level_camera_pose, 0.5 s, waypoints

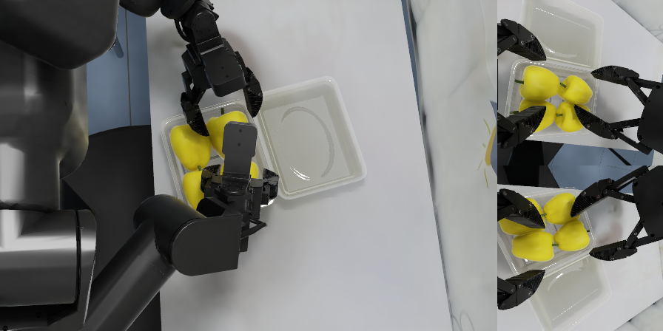R -12 1253 332, 5 86 50, 99 0 -10, 73. L -35 1253 427, 19 87 -46, -92 -1 -40, 80. Camera 1347, 0 96 27, 100 0 0
R497813333505586550599500490073 L491813357519587454408499460080

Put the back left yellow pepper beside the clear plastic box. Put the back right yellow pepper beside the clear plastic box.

R497821334505586550599500490073 L493822354519587454408500461080
